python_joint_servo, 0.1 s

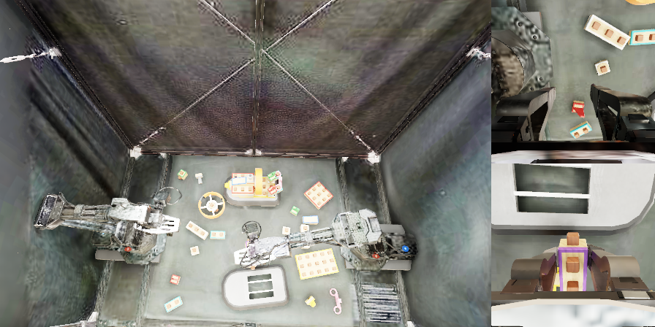R joints 8 23 -1 5 61 87, -89 0 86, -10 10 -99, -16 98 11, 31. L joints 0 -44 44 0 86 -88, -3 326 192, 0 -5 -100, -5 -100 5, 41. Camera -219 19 1228, 44 2 -90, 3 -100 0
right.servo_j([0.145, 0.397, -0.024, 0.080, 1.070, 1.517])
right.gripper.move(0.031)
left.servo_j([0.006, -0.768, 0.776, -0.002, 1.508, -1.535])
left.gripper.move(0.041)

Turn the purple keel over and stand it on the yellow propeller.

right.servo_j([0.114, 0.384, -0.039, 0.010, 1.182, 1.650])
right.gripper.move(0.000)
left.servo_j([0.022, -0.766, 0.754, -0.005, 1.574, -1.565])
left.gripper.move(0.042)
